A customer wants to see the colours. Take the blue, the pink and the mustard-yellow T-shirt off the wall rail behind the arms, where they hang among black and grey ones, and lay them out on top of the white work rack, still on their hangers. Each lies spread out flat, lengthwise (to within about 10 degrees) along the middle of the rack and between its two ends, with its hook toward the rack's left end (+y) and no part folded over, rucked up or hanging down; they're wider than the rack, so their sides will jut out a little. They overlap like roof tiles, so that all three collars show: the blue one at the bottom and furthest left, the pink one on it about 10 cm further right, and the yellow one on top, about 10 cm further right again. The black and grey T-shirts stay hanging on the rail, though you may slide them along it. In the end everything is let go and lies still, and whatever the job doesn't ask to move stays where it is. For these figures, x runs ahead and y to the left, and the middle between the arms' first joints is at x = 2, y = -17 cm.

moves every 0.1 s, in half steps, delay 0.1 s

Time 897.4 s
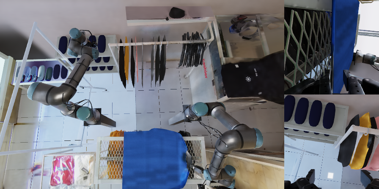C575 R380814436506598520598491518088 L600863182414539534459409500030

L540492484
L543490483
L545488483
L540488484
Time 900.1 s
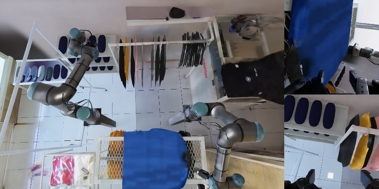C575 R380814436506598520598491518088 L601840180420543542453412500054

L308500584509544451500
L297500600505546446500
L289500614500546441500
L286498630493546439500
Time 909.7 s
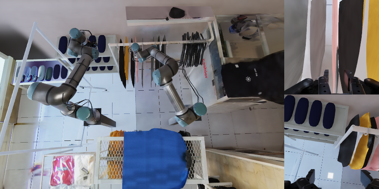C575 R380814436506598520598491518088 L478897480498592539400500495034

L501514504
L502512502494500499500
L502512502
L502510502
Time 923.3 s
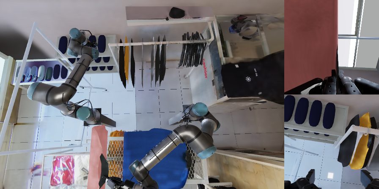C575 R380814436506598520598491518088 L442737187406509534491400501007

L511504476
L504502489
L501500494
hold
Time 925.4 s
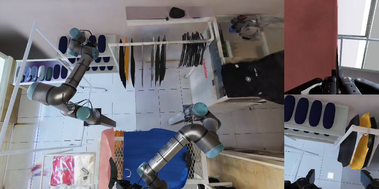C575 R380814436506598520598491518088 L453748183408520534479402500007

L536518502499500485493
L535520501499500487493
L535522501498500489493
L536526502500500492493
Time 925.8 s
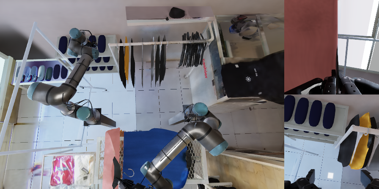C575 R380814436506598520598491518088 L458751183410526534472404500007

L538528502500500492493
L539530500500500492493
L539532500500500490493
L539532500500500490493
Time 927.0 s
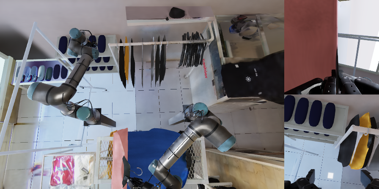C575 R380814436506598520598491518088 L470761183413535534463407499007

L535530501499500494493
L535530501499500494493
L535530501
L536532502499500494493
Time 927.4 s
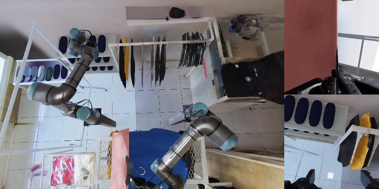C575 R380814436506598520598491518088 L475766183414538534460409499007

L536534502499500494493
L538534502499500494493
L539534500499500494493
L539534500499500494493
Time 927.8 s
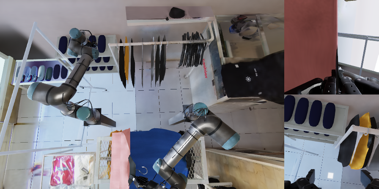C575 R380814436506598520598491518088 L479770183415540534457410499007

L535530501
L535530501499500494493
L535532501
L535532501
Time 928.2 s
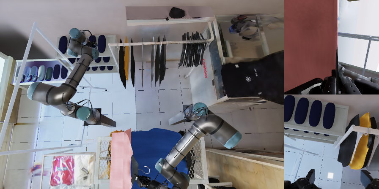C575 R380814436506598520598491518088 L483773183416542534455411499007

L536534502499500494493
L536534502
L538534502499500494493
L538534502
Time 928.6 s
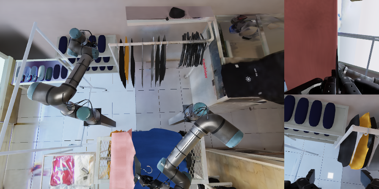C575 R380814436506598520598491518088 L487778183417544534453412499007

L535530501
L535530501499500496493
L535530501
L536532502499500496493
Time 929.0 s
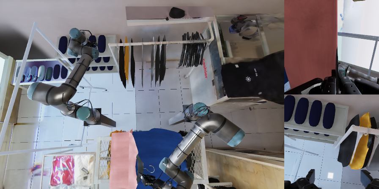C575 R380814436506598520598491518088 L491781183418545534452412499007

L536534502
L538534502499500496493
L538534502499500494493
L538534502
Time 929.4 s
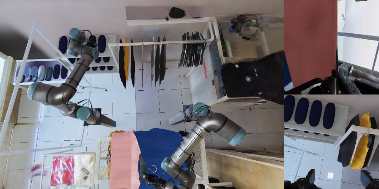C575 R380814436506598520598491518088 L495785183418547534450413500007

L535530501
L535530501
L535532501499500496493
L536532502
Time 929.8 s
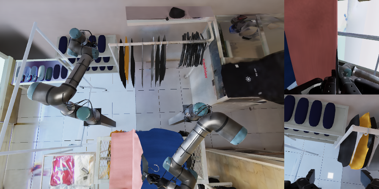C575 R380814436506598520598491518088 L500789183419549534448414500007

L536534502
L538534502
L538534502
L538534502500502498493
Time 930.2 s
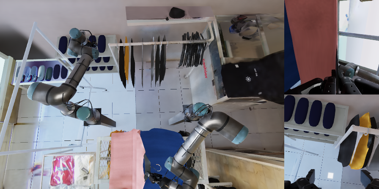C575 R380814436506598520598491518088 L504793183420550534447415500007

L535530501
L534530503
L534530503500500498493
L536532504
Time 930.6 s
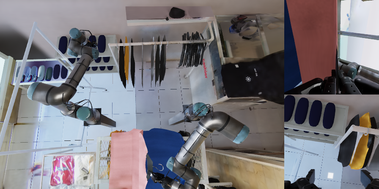C575 R380814436506598520598491518088 L507797183421550534447416500007

L536532502
L538532502
L538532502498500498493
L538532502
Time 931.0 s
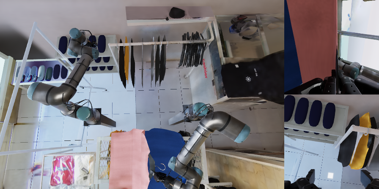C575 R380814436506598520598491518088 L512801183421551534446416500007

L535530501
L535530501
L535532501
L536532502
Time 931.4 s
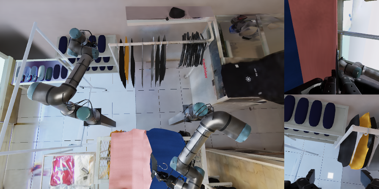C575 R380814436506598520598491518088 L516805183421551534445416500007

L538532502
L538532502
L538532502
L538532502
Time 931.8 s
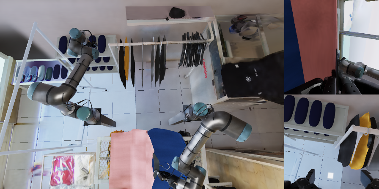C575 R380814436506598520598491518088 L521809183421552534445416500007

L534530503
L534530503
L534532503
L536532502
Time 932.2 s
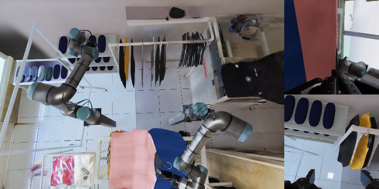C575 R380814436506598520598491518088 L525812183421552534445416500007

L536534502
L538534502
L538534502
L538534502
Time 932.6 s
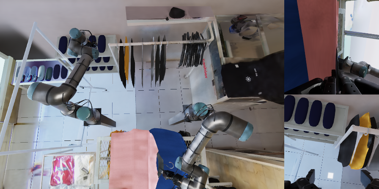C575 R380814436506598520598491518088 L529816183421552534445416500007

L534532503
L534532503
L534532503502500502493
L536534502
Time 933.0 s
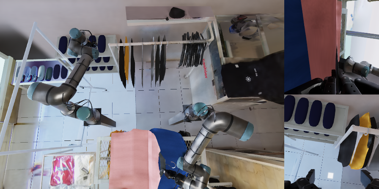C575 R380814436506598520598491518088 L533820183421552534445416500007

L538534502
L538534502
L538534502
L538536502500500502493
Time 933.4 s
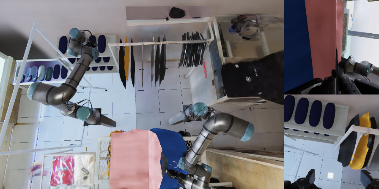C575 R380814436506598520598491518088 L537823183421551534446416500007

L534532503
L534532503
L534532503499500504493
L534534503
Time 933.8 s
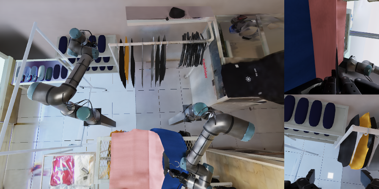C575 R380814436506598520598491518088 L542827183420550534447416500007

L536534502
L536536502
L536536502502502502493
L538536502
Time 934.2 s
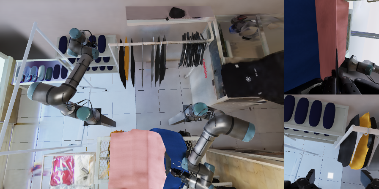C575 R380814436506598520598491518088 L546831183420549534448415500007

L534532503
L534534503502500502493
L534534503
L534534503499500504493
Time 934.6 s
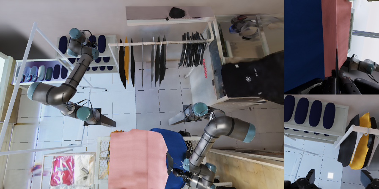C575 R380814436506598520598491518088 L550834183420549534448414500007

L534536503
L536536504
L536536504499500504493
L536536504
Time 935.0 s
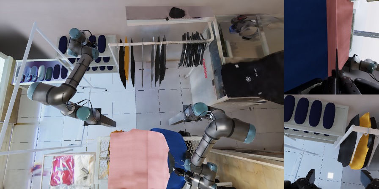C575 R380814436506598520598491518088 L554838183419548534449414500007

L532532503501500504493
L532534503
L532534503501500506493
L532536503501500506493
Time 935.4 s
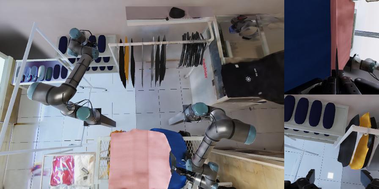C575 R380814436506598520598491518088 L558843183418546534451413500007

L532538503501500506493
L532538503501500506493
L532538503501500506493
L532538503
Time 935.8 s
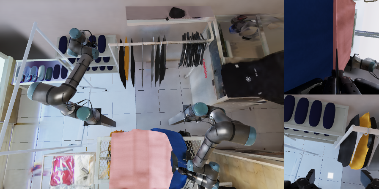C575 R380814436506598520598491518088 L562847183417544534453412500007

L530534502501500506493
L526534503
L524532503
L520530502
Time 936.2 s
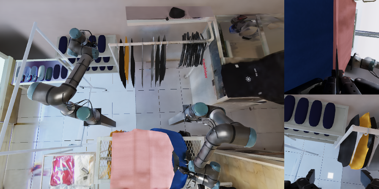C575 R380814436506598520598491518088 L566851183416542534455411500007

L518528502499500504493
L516526501
L514524501
L512522503
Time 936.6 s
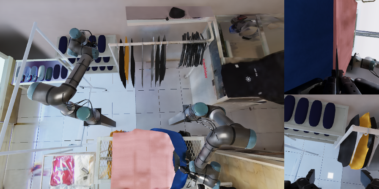C575 R380814436506598520598491518088 L568854183416541534456410500007

L512520503499500504493
L510518502
L510516502
L510516502
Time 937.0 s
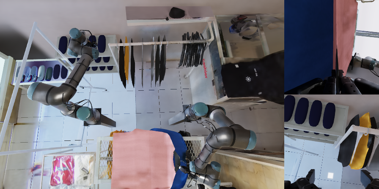C575 R380814436506598520598491518088 L569857183415540534457410500007

L508514502
L508512502
L506510501
L506510501
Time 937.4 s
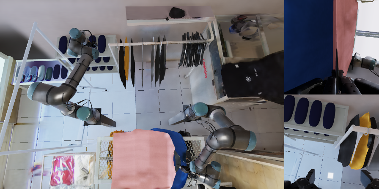C575 R380814436506598520598491518088 L570859183415540534458409500007

L506508501
L506508501
L506508501500500502493
L504508501
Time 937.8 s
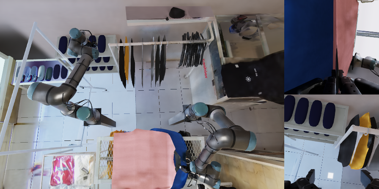C575 R380814436506598520598491518088 L571860183415540534458409500007

L504508501
L504508501
L504508501
L504508501
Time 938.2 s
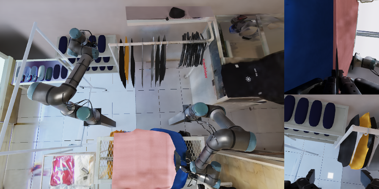C575 R380814436506598520598491518088 L571861183414539534458409500007

L504508501
L504506501
L504504501
L502502500
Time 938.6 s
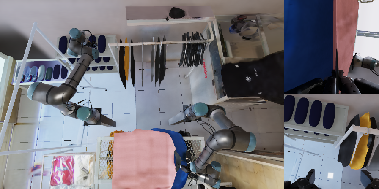C575 R380814436506598520598491518088 L572862183414539534459409500007

L502502502
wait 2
L502502502500500502522
L502502502500500502522
L500500500500500500522
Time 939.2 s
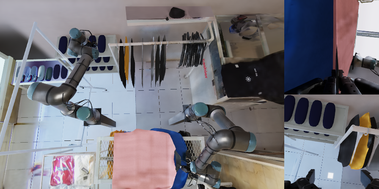C575 R380814436506598520598491518088 L572862183414539534459409500007

L500500500502500500522
L500500500502500500518
hold
hold
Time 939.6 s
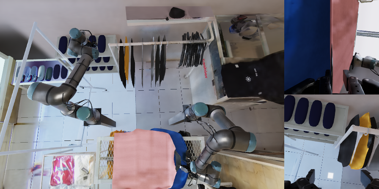C575 R380814436506598520598491518088 L572862183414538534459409500029

hold
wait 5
L511498496
L522496492
L531496488
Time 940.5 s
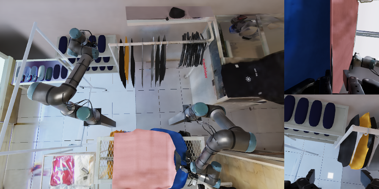C575 R380814436506598520598491518088 L572862183414538534459409500029

L540496486
L540496484
L540494484
L542492484
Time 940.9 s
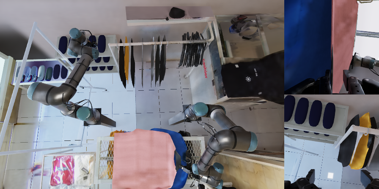C575 R380814436506598520598491518088 L576861181414538534459409500029

L542490484
L545488483
L540490486
L535458487
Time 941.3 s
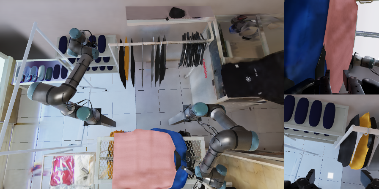C575 R380814436506598520598491518088 L581860179414538534459409500029

L533426489
L520382492500500500524
L509348496498500500524
L502374500500500500524
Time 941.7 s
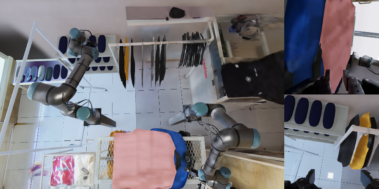C575 R380814436506598520598491518088 L585853178414538534459409499029

L500408502500500500524
L500446502500500500517
L500472502
L500486502
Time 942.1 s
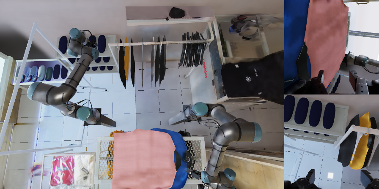C575 R380814436506598520598491518088 L585841178414538534459409500053

L500492502
L500496500
hold
hold
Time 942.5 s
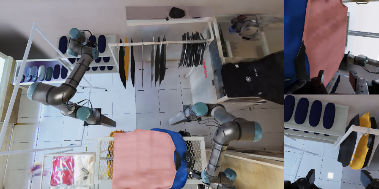C575 R380814436506598520598491518088 L585839178414538534459409500053

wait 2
L493502503500502498500
L478502510503506495500
L454502523504512489500
L424500539508520483500
L395500559509528475500
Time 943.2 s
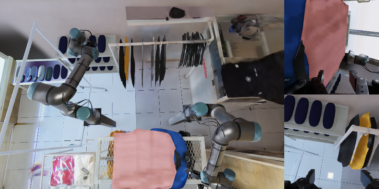C575 R380814436506598520598491518088 L584839178415539535458409500053

L368502580511536468500
L346502600511542459500
L329502619509546451500
L319502639505546446500
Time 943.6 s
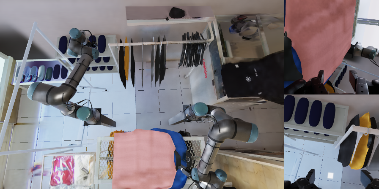C575 R380814436506598520598491518088 L568839187427547549447415503053

L313502656500548441500
L314502673493546437500
L315500687485544435500
L362500646486534450500
